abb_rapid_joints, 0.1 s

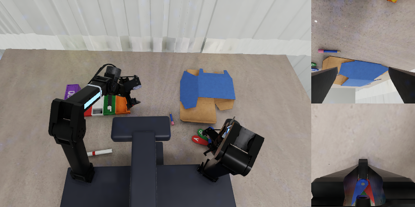R joints -35 88 26 -29 0 -62, 144 -351 14, -1 -1 -100, -46 89 0, 16. L joints -17 109 76 -31 32 50, 400 51 148, 22 -60 -77, 95 31 3, 83. Camera -97 -32 945, 49 -2 -87, -2 -100 1
T_ROB_R: MoveAbsJ [-34.7,88.5,26.3,-29.0,0.3,-61.9], vmax, fine, tool0;
T_ROB_R: g_MoveTo 16.0;
T_ROB_L: MoveAbsJ [-16.7,109.3,75.6,-30.8,31.6,50.5], vmax, fine, tool0;
T_ROB_L: g_MoveTo 83.1;

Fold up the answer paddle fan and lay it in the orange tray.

T_ROB_R: MoveAbsJ [-31.9,89.8,27.6,-29.1,-0.1,-73.1], vmax, fine, tool0;
T_ROB_R: g_MoveTo 0.0;
T_ROB_L: MoveAbsJ [-16.3,110.1,76.2,-33.4,33.6,52.5], vmax, fine, tool0;
T_ROB_L: g_MoveTo 83.8;
